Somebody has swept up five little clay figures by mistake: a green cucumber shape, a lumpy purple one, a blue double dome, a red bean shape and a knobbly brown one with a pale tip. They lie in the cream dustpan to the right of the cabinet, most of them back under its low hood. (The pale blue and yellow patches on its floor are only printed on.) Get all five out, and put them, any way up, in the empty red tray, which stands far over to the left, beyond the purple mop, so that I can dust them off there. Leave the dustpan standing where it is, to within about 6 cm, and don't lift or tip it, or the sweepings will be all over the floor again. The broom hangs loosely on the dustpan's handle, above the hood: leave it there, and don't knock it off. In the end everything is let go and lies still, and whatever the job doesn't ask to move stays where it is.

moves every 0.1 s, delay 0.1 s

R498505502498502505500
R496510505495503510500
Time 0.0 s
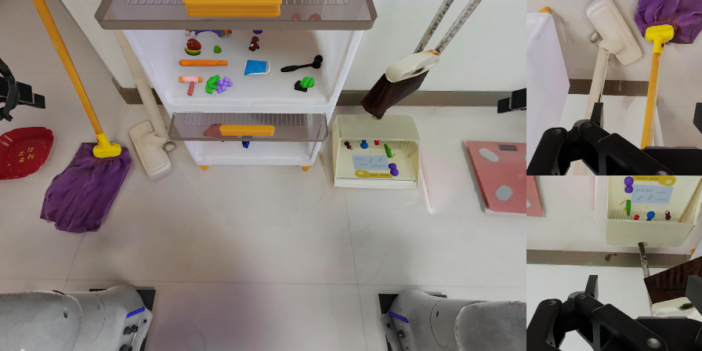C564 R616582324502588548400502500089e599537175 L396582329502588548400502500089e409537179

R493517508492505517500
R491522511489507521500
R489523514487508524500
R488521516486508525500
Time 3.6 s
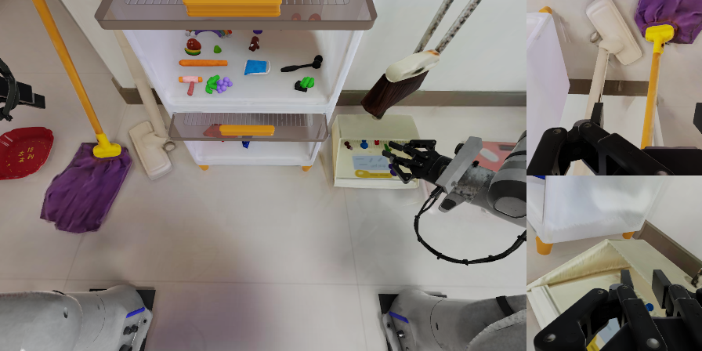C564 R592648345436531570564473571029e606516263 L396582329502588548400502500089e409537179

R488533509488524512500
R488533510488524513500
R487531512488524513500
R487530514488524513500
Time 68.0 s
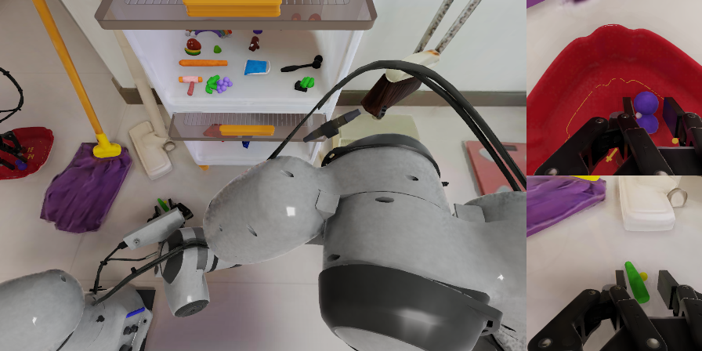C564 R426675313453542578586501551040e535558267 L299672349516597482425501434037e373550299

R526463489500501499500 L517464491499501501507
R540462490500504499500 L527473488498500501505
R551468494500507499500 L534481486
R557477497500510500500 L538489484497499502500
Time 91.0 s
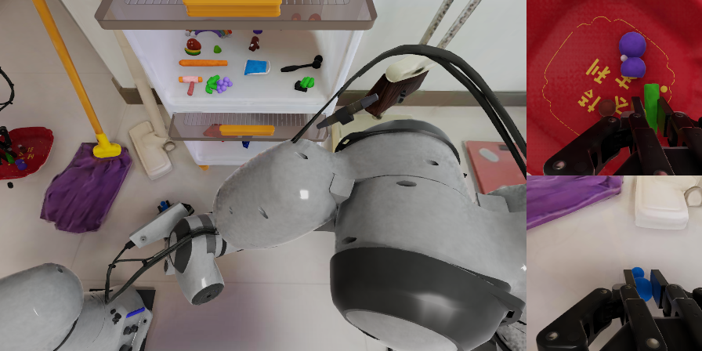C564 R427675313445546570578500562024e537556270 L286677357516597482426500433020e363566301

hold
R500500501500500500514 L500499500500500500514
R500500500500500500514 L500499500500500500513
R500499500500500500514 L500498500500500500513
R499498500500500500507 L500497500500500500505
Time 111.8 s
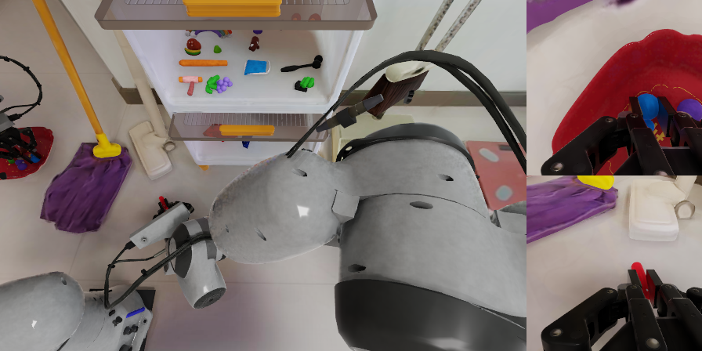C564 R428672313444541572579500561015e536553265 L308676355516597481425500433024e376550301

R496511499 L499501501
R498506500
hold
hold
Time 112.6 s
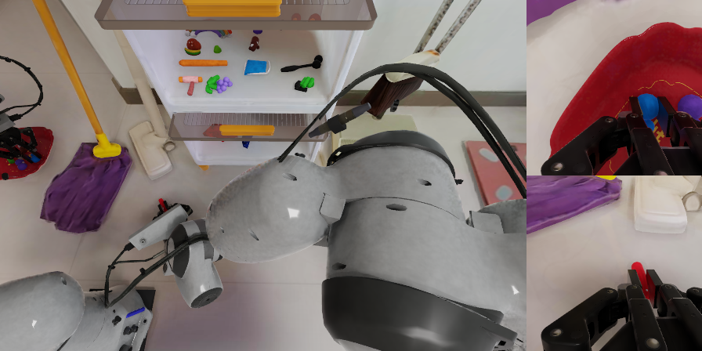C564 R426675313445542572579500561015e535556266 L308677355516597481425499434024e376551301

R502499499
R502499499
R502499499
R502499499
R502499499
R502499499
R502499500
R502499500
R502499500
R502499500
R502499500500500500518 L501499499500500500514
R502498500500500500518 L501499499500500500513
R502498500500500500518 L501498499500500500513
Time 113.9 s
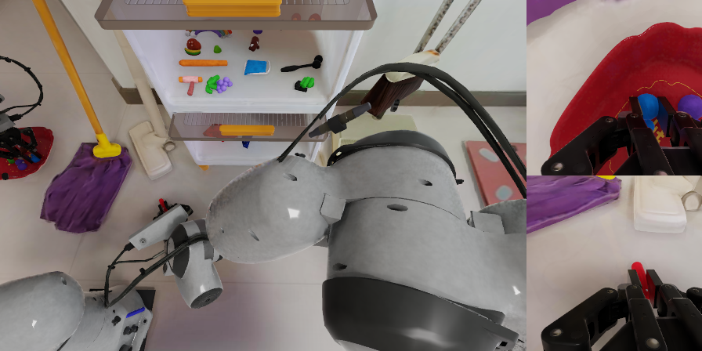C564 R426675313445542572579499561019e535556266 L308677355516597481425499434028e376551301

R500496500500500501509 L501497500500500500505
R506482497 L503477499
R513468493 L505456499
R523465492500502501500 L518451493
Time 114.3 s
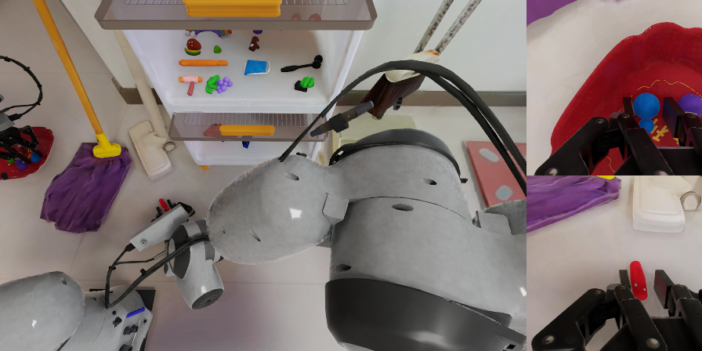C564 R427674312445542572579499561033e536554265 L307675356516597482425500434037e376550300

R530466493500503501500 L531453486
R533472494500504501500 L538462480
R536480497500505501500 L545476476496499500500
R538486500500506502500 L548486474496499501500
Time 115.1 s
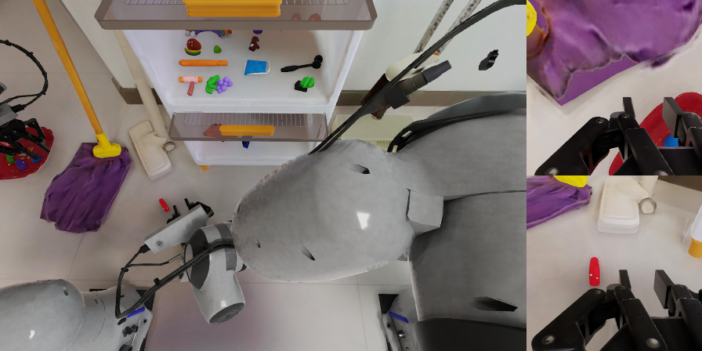C564 R445664310452544575583497555033e545540261 L329662351518597483425502434036e387533290

R536488503501507504500 L544494475498499503500
R536488503501507504500 L543494476498499503500
R536488504501507504500 L543493477499499503500
R536487503501507504500 L543493478499499503500
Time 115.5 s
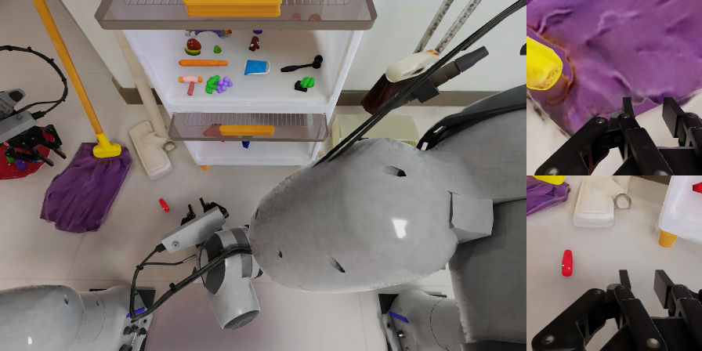C564 R456663310456544578587497550033e548535259 L344663345518597482424502435036e393526284

R536487504501507504500 L543493478499499503500
R535487504501507504500 L542493479499499503500
R534487504501507505500 L542494480
R534487504501507505500 L543494481
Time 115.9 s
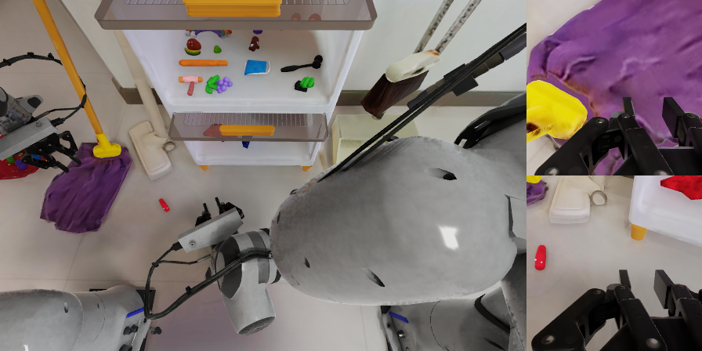C564 R468662310461544581589497545033e552531257 L358663339518597481424501435036e397521277

R534487504501507505500 L543494482
R534487504501507504500 L543494483
R533486504501507504500 L543493484
R533486504502507504500 L542493484
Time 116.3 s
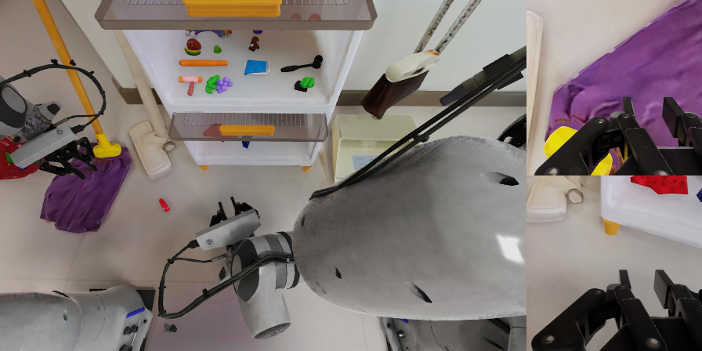C564 R479661310466545583592497539033e557527255 L372663334517597481424501435036e401517270

R533486504502507505500 L542494484
R533486504502506505500 L542494485
R532487504502506505500 L542494485
R532486505502506505500 L542494486
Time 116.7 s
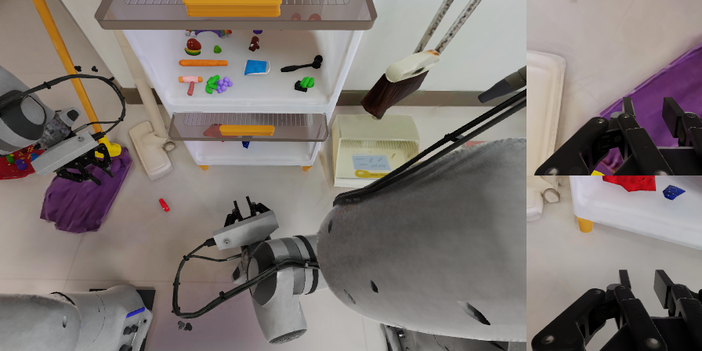C564 R490660310471544585594497534033e561524253 L386663328517597480424500435036e403515263

R532486505502507505500 L542495487
R531486505502507504500 L542495487
R531486505502507504500 L542497488
R531485505502506504500 L543499489
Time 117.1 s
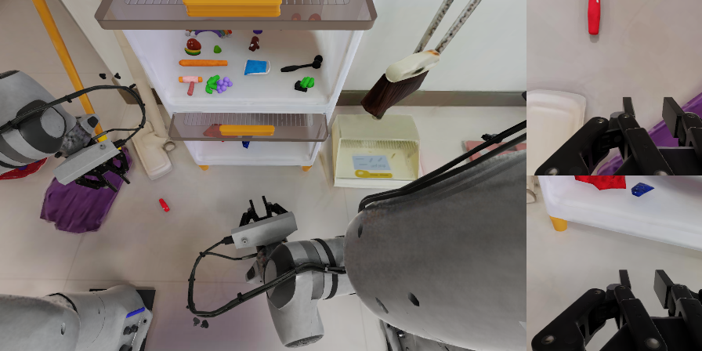C564 R501658310477544587596496528033e565521251 L399663323516597480424500435036e405513258

R529486506502506505500 L541501491
R520487506502505505500 L532500495
R509488505502503505500 L527501497
R500489505502502505500 L523502500
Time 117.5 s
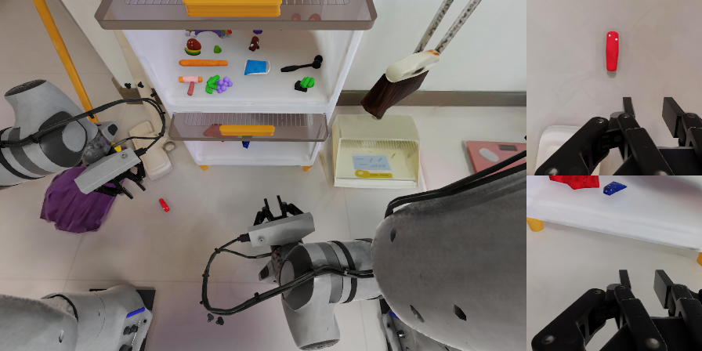C564 R510657310481545588597496523033e569519249 L411665318515597480423499436036e407512254

R496491505502501505500 L521502501
R494492505502501504500 L520502502
R494493505502501504500 L517501503
R493493505502501504500 L515501504
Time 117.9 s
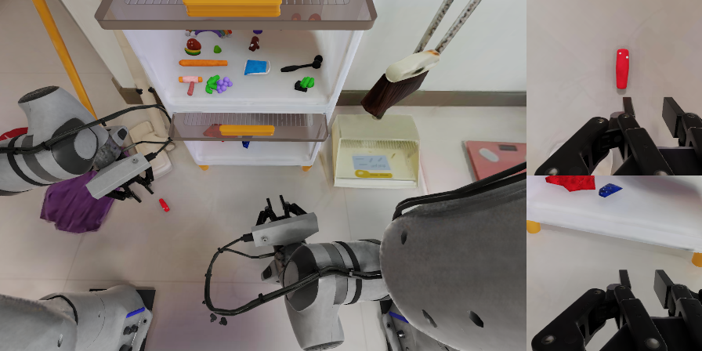C564 R512656310481544588597497522033e570518249 L416666316515597480423499436036e408512254

R493494505501501504500 L513501505
R493496503 L512501505
R494498502 L512501505
R495499502 L512501505
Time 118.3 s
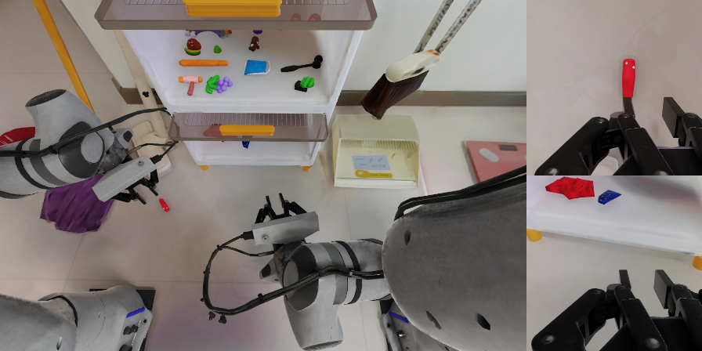C564 R511655311481543589598500521033e571518248 L419667315515597481423499436036e409512254

R497501501 L509501506
R498502500 L507500507
R499502500 L505500508
R499502500 L504499508
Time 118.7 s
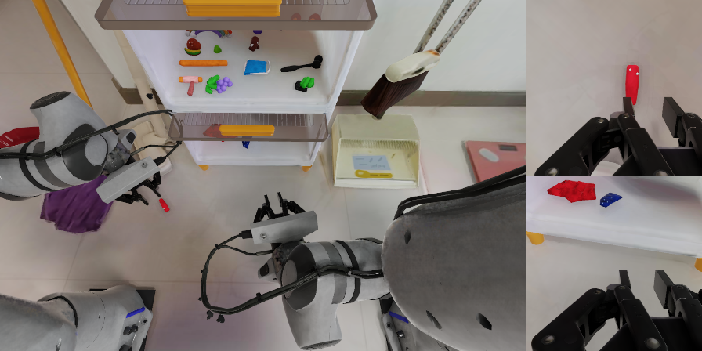C564 R510654312481542589598501521033e571518248 L421667315515597481423499436036e409512254

R499502500 L504499508
R499502500 L504499508
R499502500 L503499507
R499502499 L502499507
R499503499 L500500506
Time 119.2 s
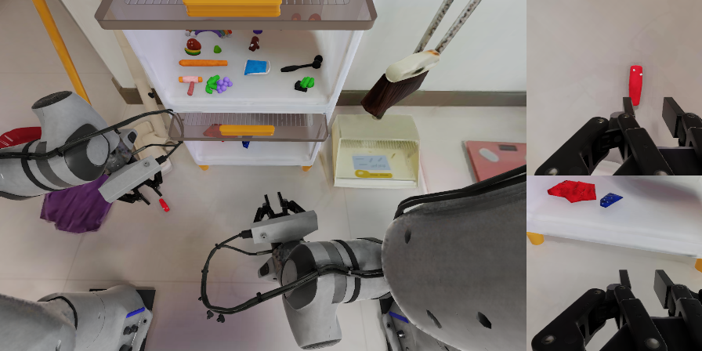C564 R510654312481542589598501521033e571518248 L422667315515597481424499434036e409512254

R500503499 L499500505
R500502500 L498501502
hold
hold
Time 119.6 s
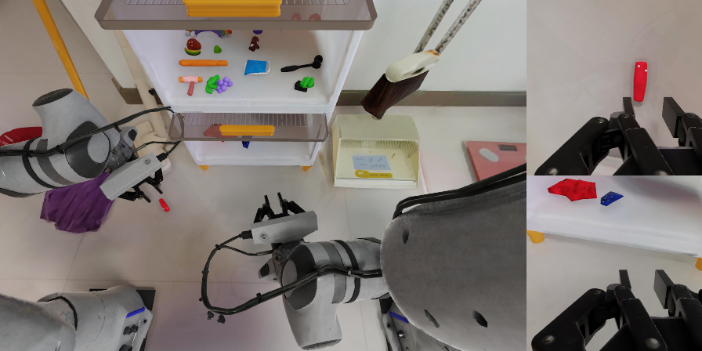C564 R510655312481542588598500521033e571518249 L422667317515597482425500434036e410512255

hold
hold
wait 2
L507506494
L512511490
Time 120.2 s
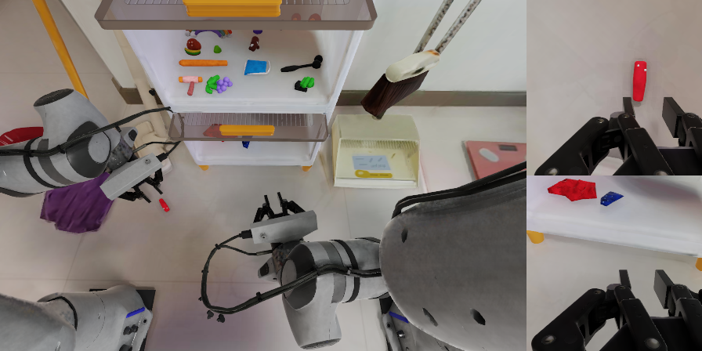C564 R510655312481542588598500521033e570518249 L422667317515597482425499434036e410513256

L515515486
L511514488
L506515490
L502515493
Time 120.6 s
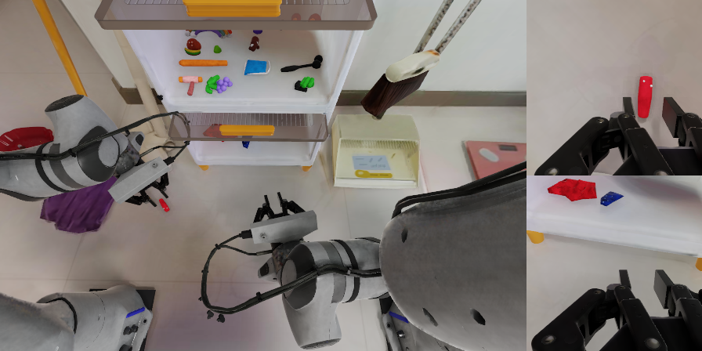C564 R510655312481542588598500521033e570518249 L426670314516597480426498433036e411513258

L501515495502502500500
L500515495502502500500
L500514495502502501500
L500513496502502501500
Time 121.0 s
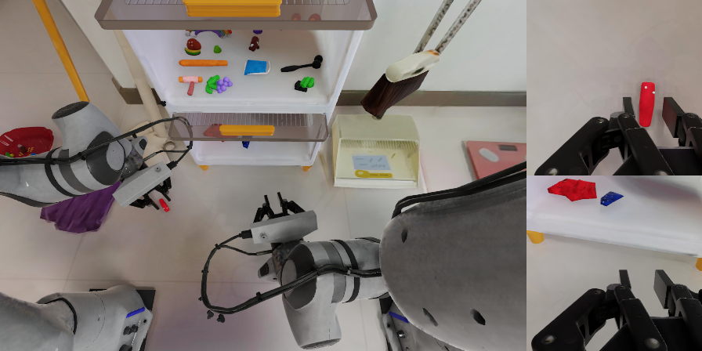C564 R510655312481542588598500521033e570518249 L427673313516597480426498433036e413514261

L501513496502502501500
L501511497503502500500
L501508498503502500500
L500505498
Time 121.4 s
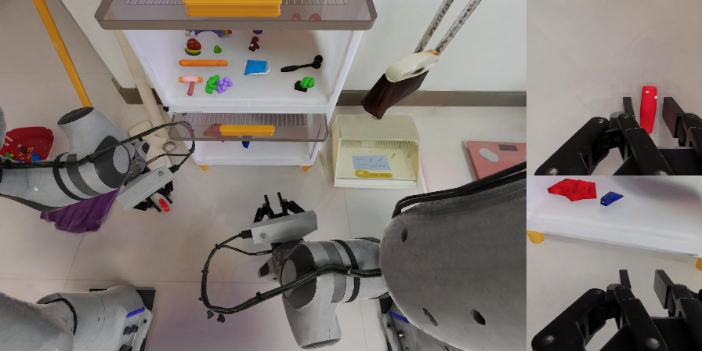C564 R510655312481542588598500521033e570518249 L427676312516597480426499433036e414515264

L499503498
L499502499
L499502499
L499502497
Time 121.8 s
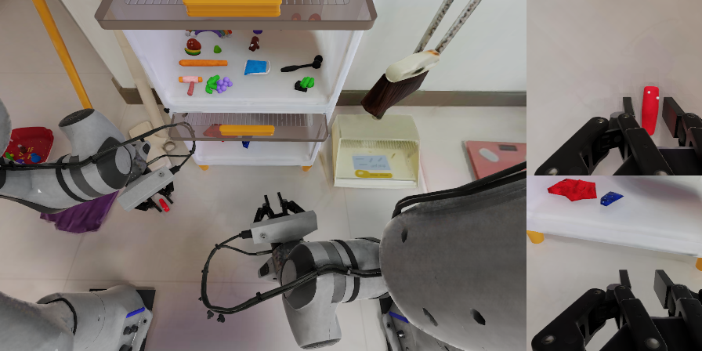C564 R510655312481542588598500521033e570518249 L427677313516597481425499434036e415515265

L498501497
L498501497
L498500498
L498500498
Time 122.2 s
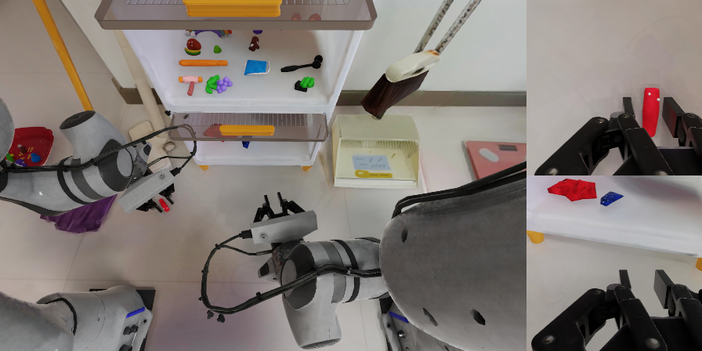C564 R510655312481542588598500521033e570518249 L428677312516597482424500435036e415515265

L498500498499500500464
L498500498499500500464
L498500498499500500467
L498501497499500500478
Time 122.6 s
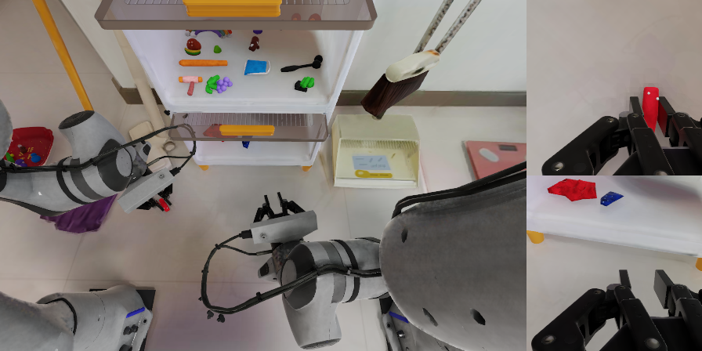C564 R510655312481542588598500521033e570518249 L427677313516597482425500434019e415515265

L499501498499500500485
L499501498499500501485
L499501498499500501485
L499501498
L499501498
L499501498
L499501498
L499501498
L499501498
L499501498
L499501498
L499501498
L499501498
L499501498
L499501498
L498497498
L497492499
L489472502
L481452506
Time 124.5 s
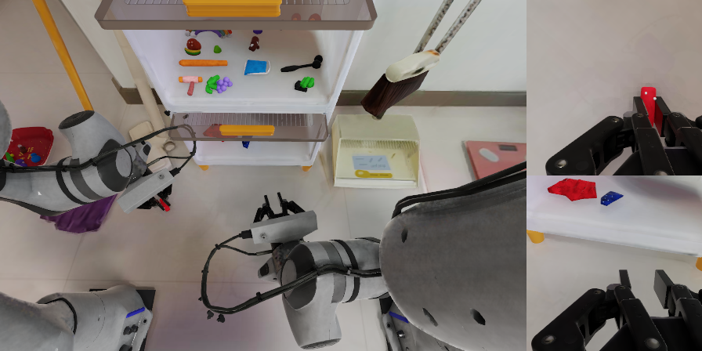C564 R510655312481542588598500521033e570518249 L427677312515597482424500435015e414515264

L471448511
L464450516501496498490
L461459517501496498490
L458472518499497499490
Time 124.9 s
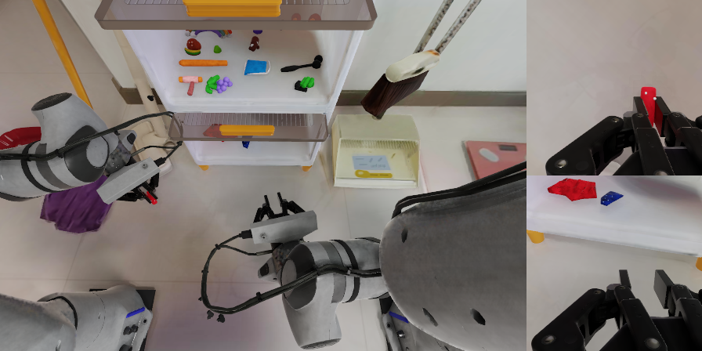C564 R510655312481542588598500521033e570518249 L419667316515597482424500435015e409512255

L456482520
L454488522
L452492523
L450495524
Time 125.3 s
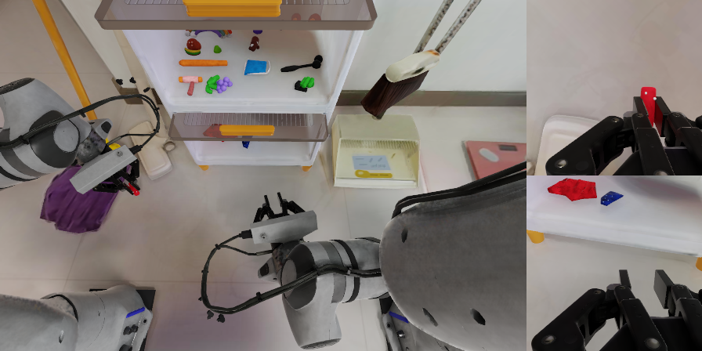C564 R510655312481542588598500521033e570518249 L407662320516597484425502434015e406512252

L449497524
L448497524497500501490
L447498524497500501490
L447497524497500501490
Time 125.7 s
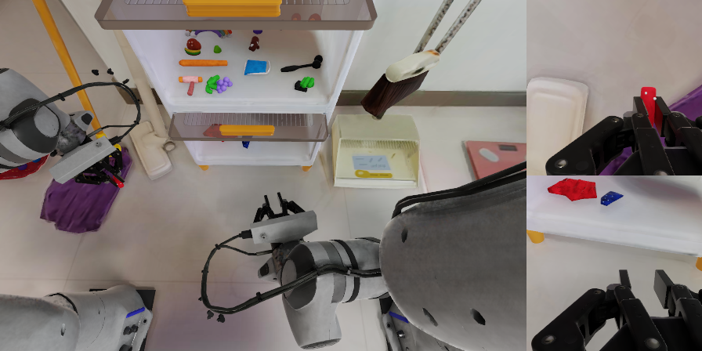C564 R510655312481542588598500521033e570518249 L394661327517597484426502433015e404513257

L446497524497500501490
L447497524497500501490
L447497524496500501490
L448497524496500500490
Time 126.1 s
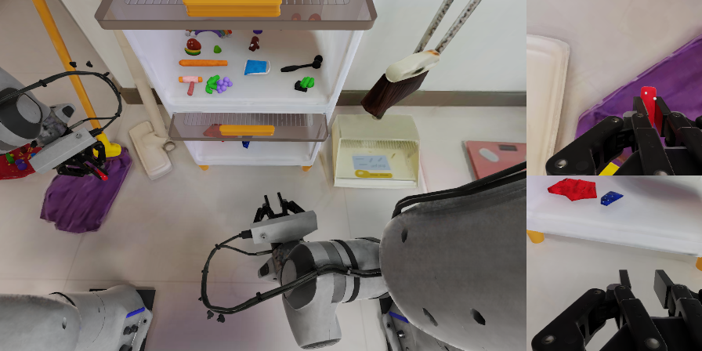C564 R510655312481542588598500521033e570518249 L381661333516598485426502433015e402515264

L448497524497500500490
L448498524497499500490
L448498524497499499490
L449497525497499499490
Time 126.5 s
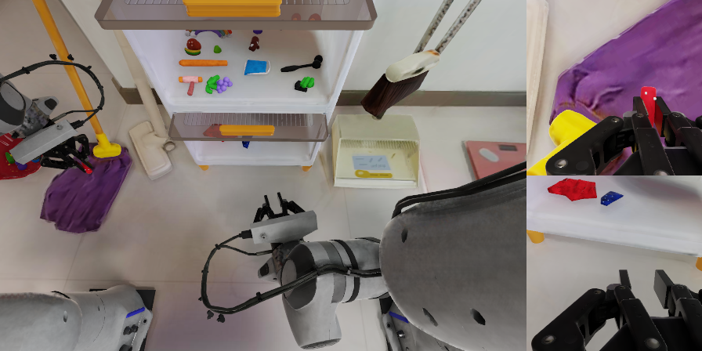C564 R510655312481542588598500521033e570518249 L367661339515598484426501433015e400518271

L449497525497499499490
L448497525
L448497525
L448497525
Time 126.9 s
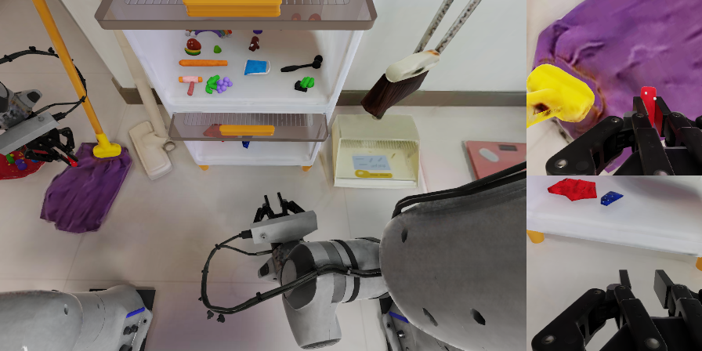C564 R510655312481542588598500521033e570518249 L354661345515598484426500432015e397522279

L448497525
L448497525
L448497525
L448497525
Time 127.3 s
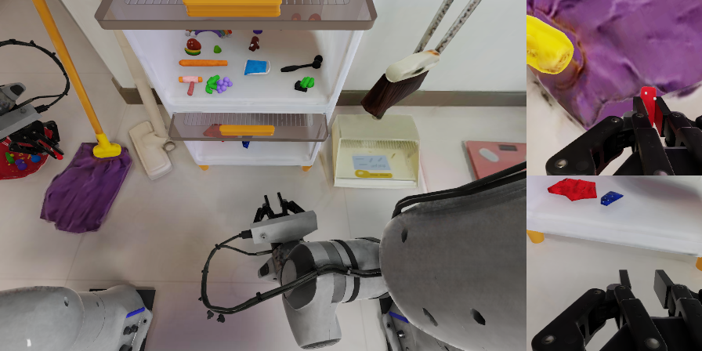C564 R510655312481542588598500521033e570518249 L340661351515597484426500432015e393528286

L448497525498499499490
L448497525
L448498525
L449498525
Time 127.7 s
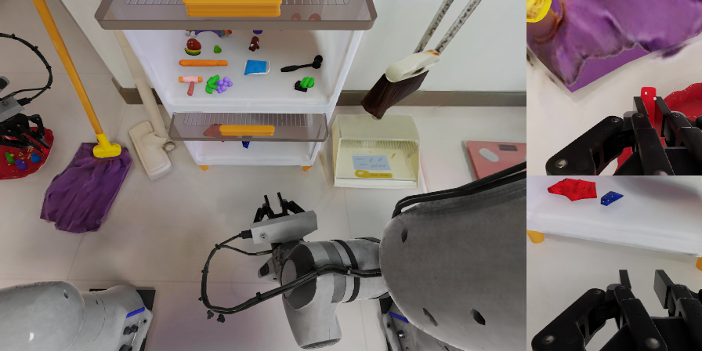C564 R510655312481542588598500521033e570518249 L326661357516598484427501432015e387535293

L450498526
L452506526497499499490
L453513525
L457518523
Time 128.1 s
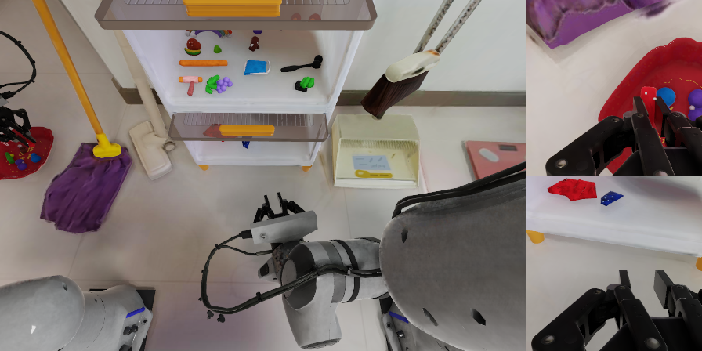C564 R510655312481542588598500521033e570518249 L313662362516597484428500431015e380544298

L468515518
L477517514
L484516511
L489515509
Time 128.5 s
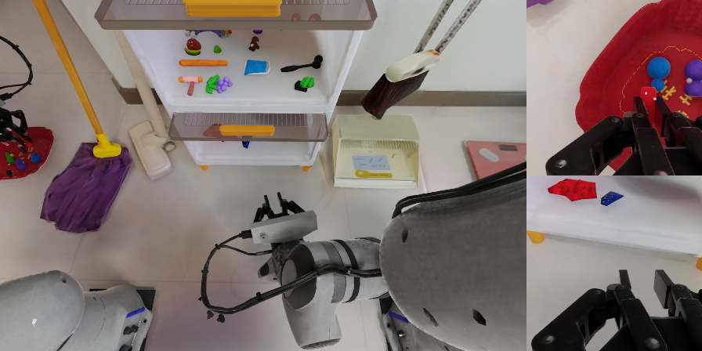C564 R510655312481542588598500521033e571518249 L304668366516597483428500431015e374555302

L491512507
L492509506
L492506505
L493505505
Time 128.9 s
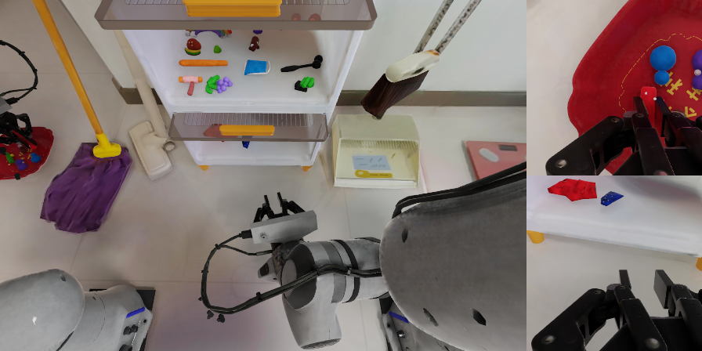C564 R510655312481542588598500521033e571518249 L302674368516597483428499431015e372560304

L494504504
L494504504
L495504504
L495501504
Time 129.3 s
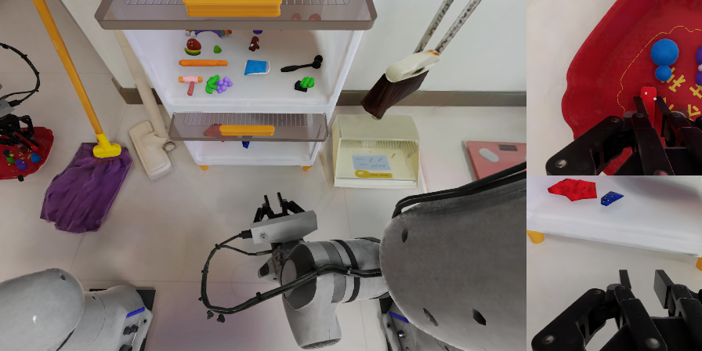C564 R510655312480542588598500521033e571518249 L301676368516597483428499431015e370563304

L496500503
L496500503
L497500502
L497500502
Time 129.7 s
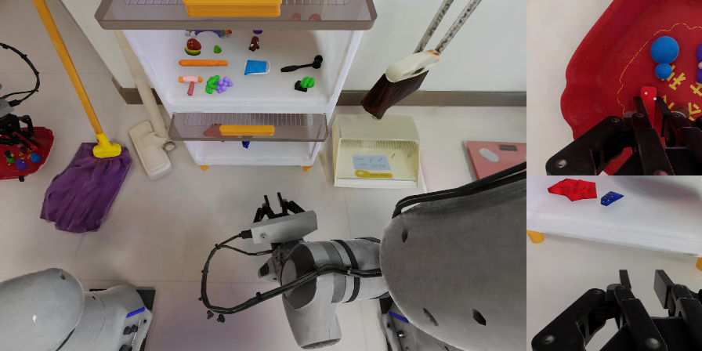C564 R510655312480542588598500521033e571518249 L301677368516597483428500431015e370564304

L497500502
L497500502
L498500502
hold
